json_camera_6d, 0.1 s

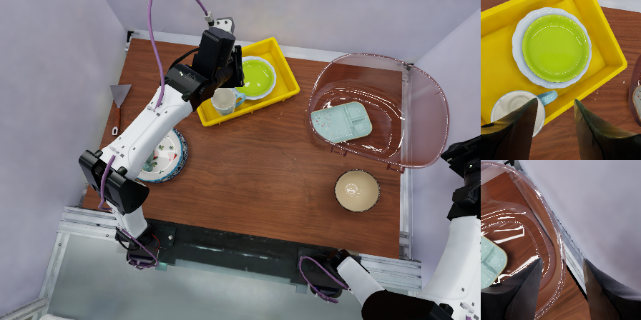R 568 -21 565, 58 -57 58, 75 65 -12, 44. L -14 -253 661, 31 -55 77, 95 10 -31, 40. Camera 794, -2 -21 -98
{"right": {"position": [0.568, -0.021, 0.565], "rotation": [0.313, -0.503, -0.805, 0.748, 0.653, -0.117], "gripper": 0.044}, "left": {"position": [-0.014, -0.253, 0.661], "rotation": [-0.091, -0.826, -0.556, 0.946, 0.102, -0.307], "gripper": 0.040}}

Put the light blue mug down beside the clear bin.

{"right": {"position": [0.566, -0.020, 0.565], "rotation": [0.314, -0.503, -0.805, 0.750, 0.651, -0.114], "gripper": 0.044}, "left": {"position": [-0.066, -0.219, 0.688], "rotation": [0.041, -0.911, -0.411, 0.972, 0.131, -0.194], "gripper": 0.039}}
